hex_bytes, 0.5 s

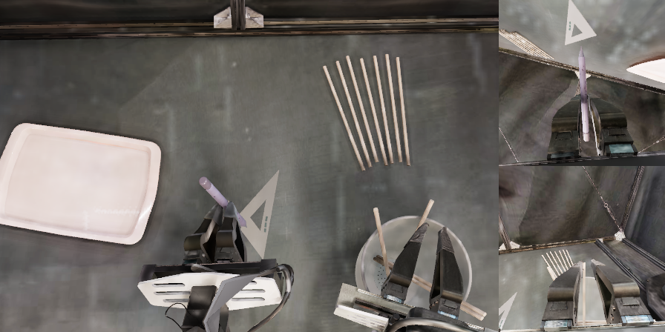R 188 535 86, 31 10 95, 95 -9 -30, 10. L -30 597 125, 13 50 86, -95 30 -3, 8. Camera 703, 0 96 29, 100 0 0

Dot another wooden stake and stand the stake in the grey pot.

9917A9AD69E13D1864DA3800800800800800800FFF
